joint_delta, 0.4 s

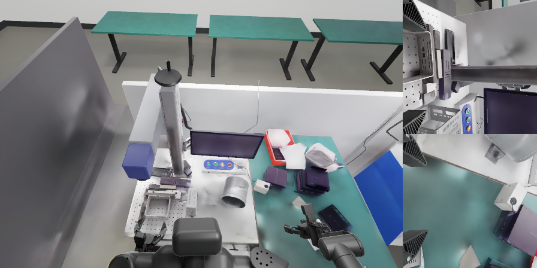R joints -64 -129 85 -129 -78 33 16, 264 -508 196, 45 13 -88, 27 -96 -1, 92. L joints 73 9 6 -148 8 -2 -3, 261 226 191, 95 -12 -29, -13 -99 1, 108. Camera -72 -17 1323, 63 2 -77, 5 -100 2

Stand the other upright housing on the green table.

R489516485427415534382499
